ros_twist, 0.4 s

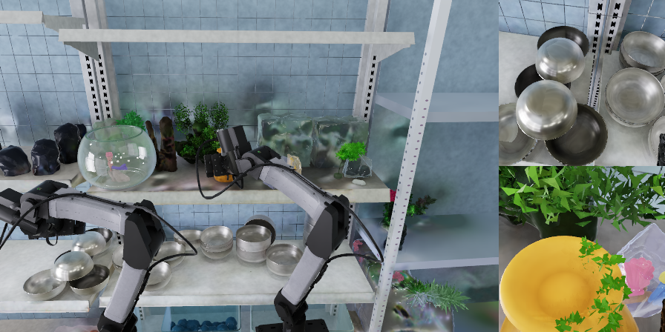R 303 -60 418, 93 15 -34, 17 -98 4, 94. L 188 395 297, 84 0 -55, 2 -100 3, 94. Camera -720 5 833, 91 -13 -38, -14 -99 1

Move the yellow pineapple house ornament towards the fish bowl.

right_twist: {linear: {x: -0.002, y: 0.015, z: -0.048}, angular: {x: -0.02, y: 0.04, z: 0.04}}
right_gripper: {position: 0.089}
left_twist: {linear: {x: 0.000, y: 0.000, z: 0.000}, angular: {x: 0.00, y: 0.00, z: 0.00}}
left_gripper: {position: 0.094}
